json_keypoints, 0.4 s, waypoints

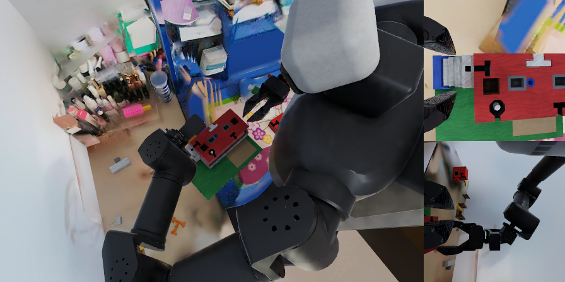R 200 -70 217, 25 97 0, 97 -25 0, 15. L 327 107 67, -8 -25 -97, -96 30 0, 59. Camera 111 304 1000, 17 -30 -94, -86 -51 0
{"right": {"points": [169.5, -186.4, 216.7, 182.7, -65.8, 217.2, 217.0, -74.8, 217.3]}, "left": {"points": [336.6, 136.9, 182.5, 289.5, 118.7, 66.7, 365.1, 95.2, 66.7]}}

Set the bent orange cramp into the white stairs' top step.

{"right": {"points": [169.7, -185.9, 216.9, 182.0, -65.1, 217.3, 218.1, -74.5, 217.3]}, "left": {"points": [337.5, 137.1, 185.8, 290.5, 118.7, 69.9, 366.8, 95.2, 70.2]}}
